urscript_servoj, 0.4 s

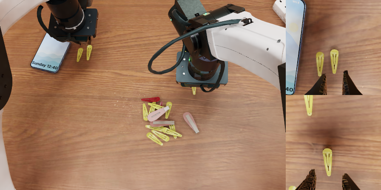R joints 27 111 74 -45 4 28, 354 -86 42, 19 1 -98, 0 -100 -1, 30. L joints -7 124 97 -55 -1 -9, 445 185 58, 14 0 -99, 0 -100 0, 17. Camera -6 -24 699, 44 8 -90, 7 -100 -6
servoj([0.4694, 1.9410, 1.2926, -0.7875, 0.0751, 0.4965]) # right
rq_move(174) # right
servoj([-0.1284, 2.1589, 1.6979, -0.9597, -0.0251, -0.1542]) # left
rq_move(211) # left

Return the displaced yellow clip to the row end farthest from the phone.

servoj([0.4658, 2.0194, 1.3300, -0.7639, 0.0681, 0.4294]) # right
rq_move(191) # right
rq_move(213) # left
